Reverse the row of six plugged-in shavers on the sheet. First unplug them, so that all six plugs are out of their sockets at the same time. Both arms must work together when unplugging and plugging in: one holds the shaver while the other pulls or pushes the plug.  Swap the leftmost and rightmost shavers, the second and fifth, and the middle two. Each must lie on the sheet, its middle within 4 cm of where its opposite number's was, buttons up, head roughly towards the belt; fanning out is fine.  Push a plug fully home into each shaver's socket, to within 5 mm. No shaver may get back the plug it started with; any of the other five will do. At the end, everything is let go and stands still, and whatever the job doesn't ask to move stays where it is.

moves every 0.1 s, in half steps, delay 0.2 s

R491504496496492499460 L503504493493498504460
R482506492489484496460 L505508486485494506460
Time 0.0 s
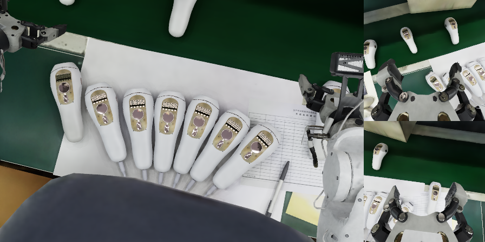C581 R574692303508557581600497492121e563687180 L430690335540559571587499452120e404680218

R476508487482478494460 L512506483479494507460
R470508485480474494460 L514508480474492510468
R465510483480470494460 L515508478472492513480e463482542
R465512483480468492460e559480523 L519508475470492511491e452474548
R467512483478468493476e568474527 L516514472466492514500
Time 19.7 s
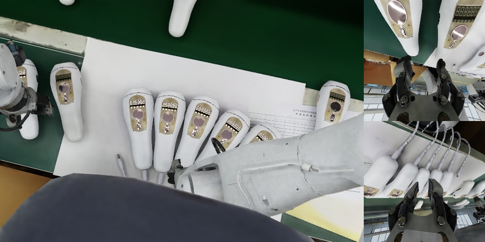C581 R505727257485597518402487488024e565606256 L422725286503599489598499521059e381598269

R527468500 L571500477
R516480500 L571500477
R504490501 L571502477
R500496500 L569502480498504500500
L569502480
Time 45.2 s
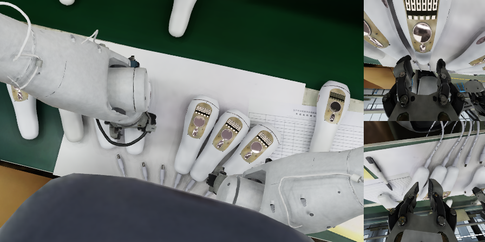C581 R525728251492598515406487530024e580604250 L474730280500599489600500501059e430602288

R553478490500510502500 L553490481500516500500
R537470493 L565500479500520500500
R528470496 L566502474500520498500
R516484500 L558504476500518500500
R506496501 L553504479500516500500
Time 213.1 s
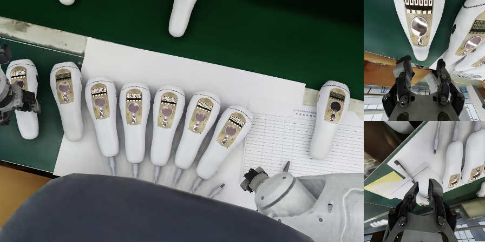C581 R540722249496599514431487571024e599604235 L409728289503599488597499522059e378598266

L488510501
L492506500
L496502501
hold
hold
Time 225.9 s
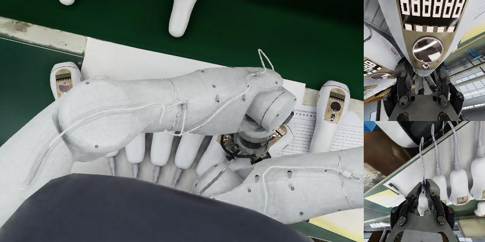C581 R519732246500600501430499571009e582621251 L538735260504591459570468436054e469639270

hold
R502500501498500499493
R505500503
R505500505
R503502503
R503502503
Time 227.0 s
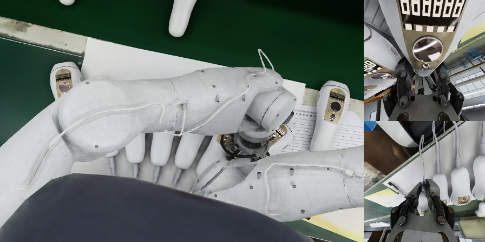C581 R520733246500600500430500571009e582621250 L538735260504591460570468436054e469639270

R503500503
R503500503
R503500503
hold
hold
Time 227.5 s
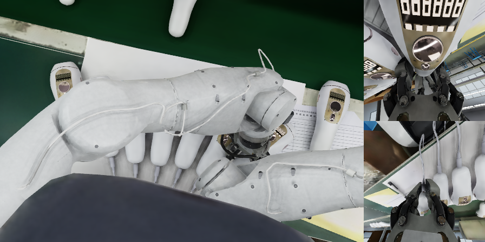C581 R521733247501600500430500571009e582621250 L538735260504591460570468436054e469639270

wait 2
R503498503
R505498505
R506498507
R508498508
R511500510
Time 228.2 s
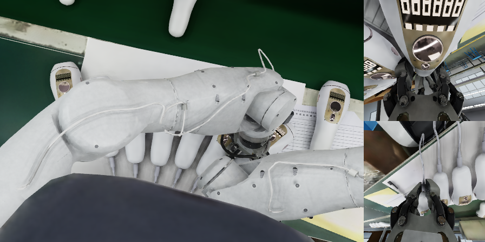C581 R521732247500600499429500571009e583620250 L538735260504591460570468436054e469639270

R511502512
R509502512
R509502510
R508502508
R505500505
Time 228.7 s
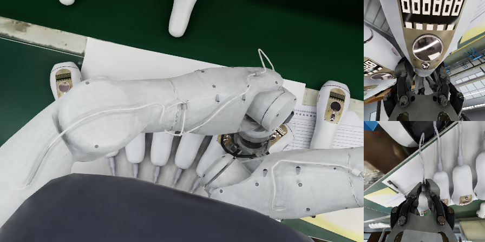C581 R522733248500600499429500571009e584620249 L538735260504591460570469436054e469639270

R505500505
R505500505
R503500505
R503500505
R503500503
R503500503
R503500503
R503500503
R503500503
R503500503
R503500503
R503500503
R500500502
R498500500
R498500500502502500517
R500500498502500500517
R500500498500500500513
R494500493
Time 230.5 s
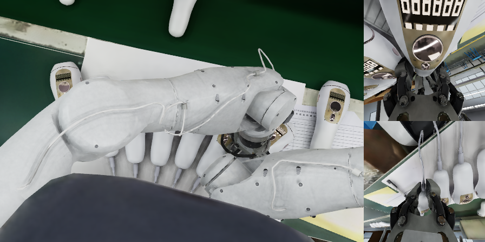C581 R523733249501600502430500571021e584620249 L538735260504591459570468436054e469639270

R494500491
R494500491
R494500493
R495500495
R497500497
R500484498
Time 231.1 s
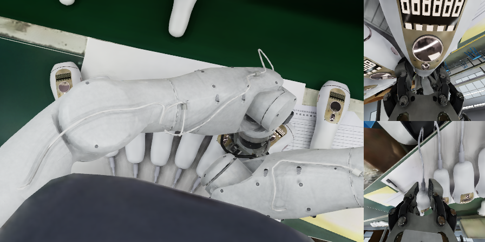C581 R523733249501600501430500572024e584619249 L538735260504591459570468436054e469639270

R502468500
R523464503
R546468502504500501500
R564482493506500501500
R573496489506502501500
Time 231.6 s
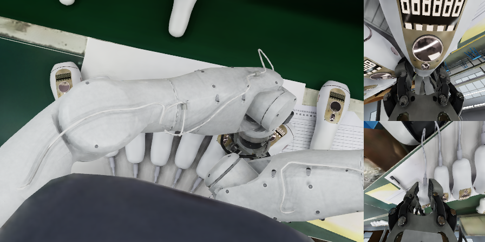C581 R527727248500600501430499571024e589615245 L538735260504591459570468436054e468639270

R569502488e562496440
R569502488502502501500e561498434 L498502500506500501490
R569504488505502503500 L495504497511500504490e489506505
R569504486 L495504495512500506490e489508505
R569504488504504499500 L497504486513496503490
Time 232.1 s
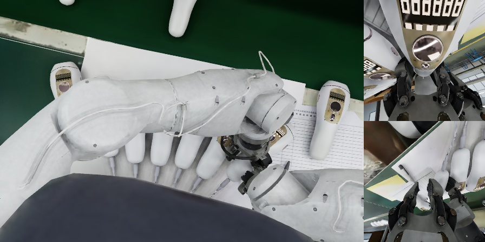C581 R544727246498600506430494571024e603612231 L537736261503594465571473434054e468639270

R573504489506502501500 L493508489522496505490
R571504487 L491506490520498506490
R569502488504504501500 L492506492520500506490
R574502491506504501500 L492508494522500507490
R570504490 L494508491520500506490
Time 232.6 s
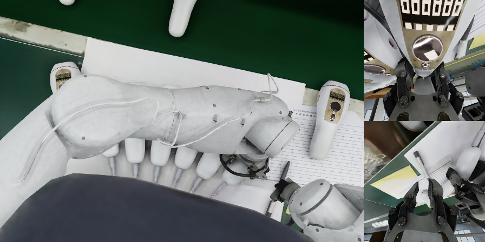C581 R560728243497599510430491571024e613609213 L535738259499598480574488434054e467639271

R570494492504502501500 L496510493515500505490
R574484493506502501500 L495512495511500504490
R556484495504504499500 L497510495507500503490e500516492
R543476498 L497510497e499516494
R536466498 L501510494
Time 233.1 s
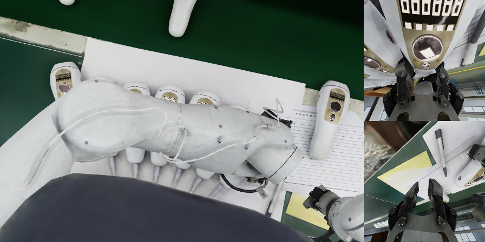C581 R577726240496599513431488572024e615601196 L534741258495600494574500433054e468640269

R543456506502500500540 L501506498500498500514
R545450516502500500540 L500502498500500500505
R550448519503500497540
R552448521503500495540e467432501
R534468513501500496540e479458505 L500480500
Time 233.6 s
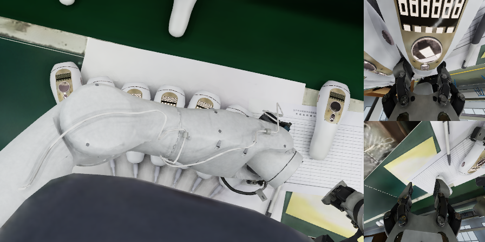C581 R586715241495599514431487571073e612589193 L534741258495600494575500434059e468640270

R518488506499500496540 L500462500
R501500498498502500525 L499440506
R502500500500500500511 L494428508
L496448507
L485454514
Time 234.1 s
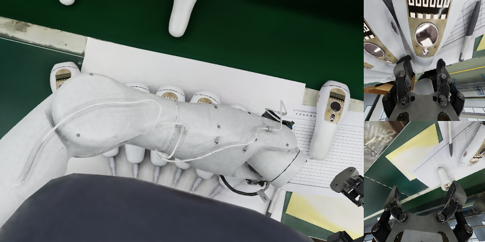C581 R589712243496599514431487572120e609583193 L533731258494600494575500434059e466636273

L470446521
L473446527
L467452526500496500540
L457454528500494500540
L454454533500494500540
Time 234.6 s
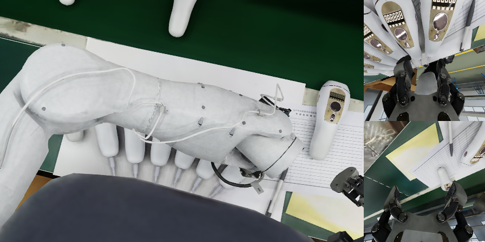C581 R589712242496599513431488571120e609583193 L527720262494600493575500434070e458627280

L450462532500488498531
L444470534500482498519
L436474542502482501508
L435476538500480502500
L435478538500478502500
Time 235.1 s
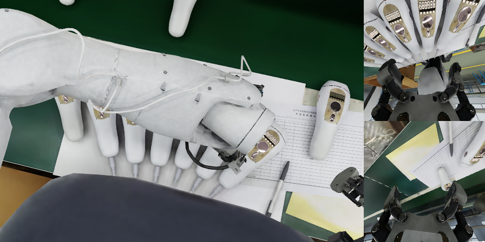C581 R589712242496599513431488571120e609583193 L513711270496600491583498444120e445617286

L433478538500478502500e446446506
L459486526502488501500e474456502
L461486528502488501500
L449482526500482502500
L434478536500476502500
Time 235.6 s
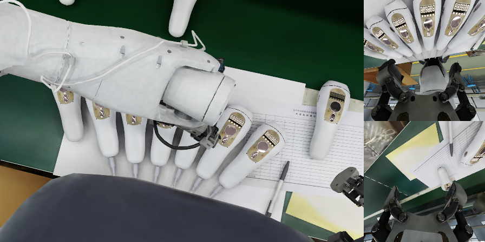C581 R589712242496599513431488571120e609583193 L499706278497599490592499460120e432605288

L459486520500486500500
L460488522500488500500
L454484523498484500500e465464492
L453484527500482500500e469456489
L461486526502488501500
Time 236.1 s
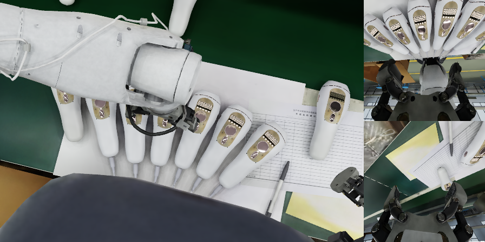C581 R589712242496599513431488571120e609583193 L487703284498599489597499475120e422601287

L475492514500492502500
L480492511500494500500
L479492509500494500500e498466490
L481492508500494500500e506460488
L482494512502496501500
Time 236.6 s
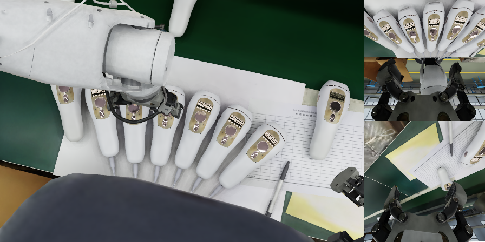C581 R589712242496599513431488571120e609583193 L481700287499599488598499482120e417594285

L486496509500496502500
L487496507500496500500e508472492
L487494507500496500500e514464489
L484494512502496501500
L491496506
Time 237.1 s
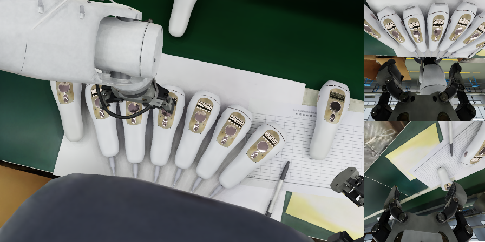C581 R589712242496599513431488571120e609583193 L478699288499599488599499485120e418589284

Le513482495
Le515484494
L497500503
hold
hold
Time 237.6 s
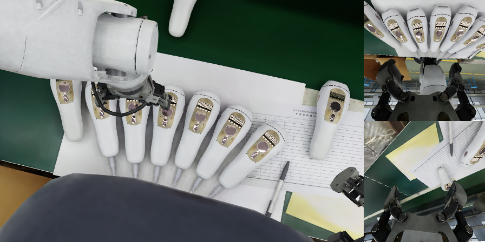C581 R589712242496599513431488571120e609583193 L477699289499599489599500486120e420585282

hold
hold
hold
hold
hold
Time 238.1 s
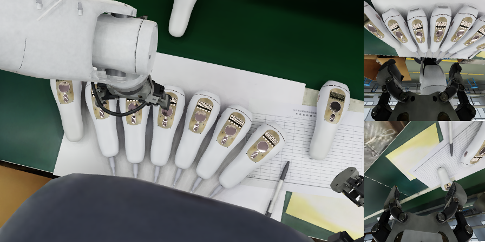C581 R589712242496599513431488571120e609583193 L477699289499599489599500486120e420585282

hold
hold
hold
hold
hold
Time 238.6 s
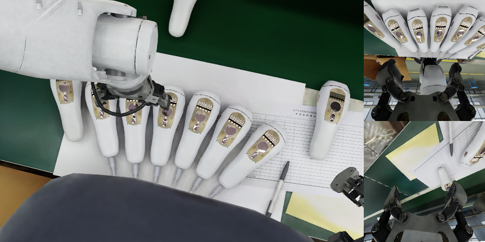C581 R589712242496599513431488571120e609583193 L477699289499599489599500486120e420585282

hold
hold
hold
hold
hold
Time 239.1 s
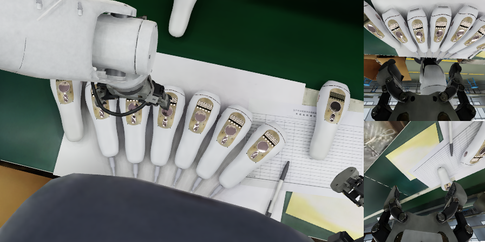C581 R589712242496599513431488571120e609583193 L477699289499599489599500486120e420585282

done
